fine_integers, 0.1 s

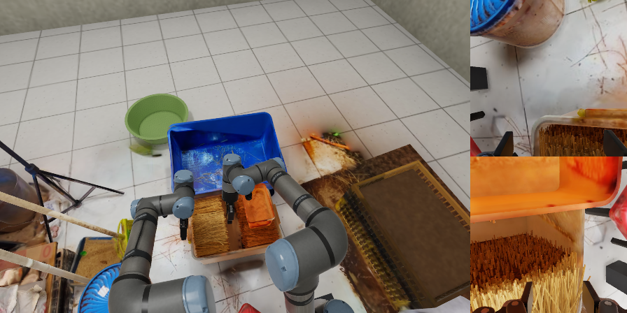R 489 -38 359, -45 18 -87, -87 12 47, 52. L 479 175 361, -37 20 -91, 91 -13 -40, 87. Camera 63 51 1509, 54 -15 -83, -27 -96 0
48882,-3792,35933,18243,-21648,-6434,5160,47921,17470,36105,-20891,-17495,2196,8694

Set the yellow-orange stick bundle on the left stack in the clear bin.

48759,-4717,41617,18225,-21647,-6435,8735,48215,19311,41764,-20900,-17501,2188,8760
